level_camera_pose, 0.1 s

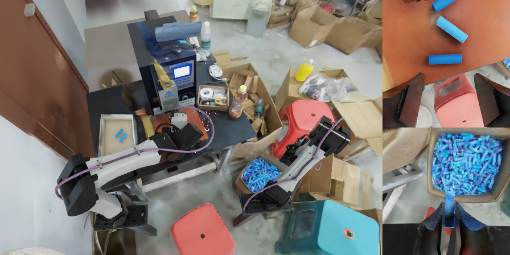R 480 1016 425, 20 83 51, 80 16 -57, 13. L -61 744 391, -1 68 73, 100 0 2, 72. Camera 887, -2 85 53, 100 2 0
R620754356520583551580516443013 L485686348499568573600500502072

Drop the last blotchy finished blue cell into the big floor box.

R625752361524579556581515444000 L483684351496564577600500506072
